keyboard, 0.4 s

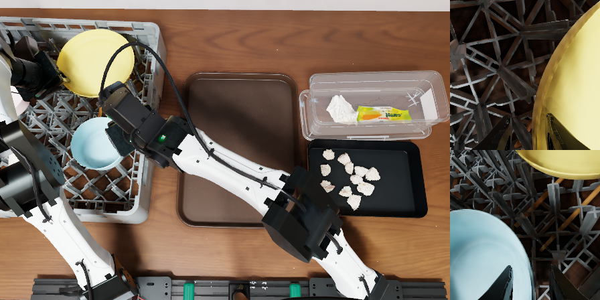R -230 758 320, -59 70 40, 72 22 66, 24. L -385 785 446, 25 90 35, 79 -40 47, 23. Camera 896, 0 94 33, 100 0 0

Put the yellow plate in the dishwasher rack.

R> d23 r41 s8 l1 z40 L> a11 r54 s22 z40
